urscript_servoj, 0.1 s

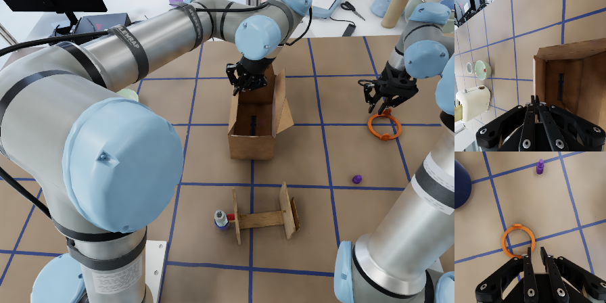R joints 73 -67 102 -118 -90 -182, 566 -410 66, -13 3 -99, 26 97 0, 26. L joints -118 -120 -76 -86 113 -29, 545 47 185, 1 43 -90, -3 -90 -43, 4. Camera 1 -2 775, 49 10 -87, 6 -100 -8
servoj([1.2780, -1.1704, 1.7836, -2.0620, -1.5709, -3.1707]) # right
rq_move(180) # right
servoj([-2.0666, -2.0885, -1.3334, -1.4983, 1.9687, -0.5092]) # left
rq_move(245) # left

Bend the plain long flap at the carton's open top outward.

rq_move(181) # right
servoj([-2.0609, -2.0802, -1.3420, -1.4860, 1.9563, -0.5005]) # left
rq_move(255) # left
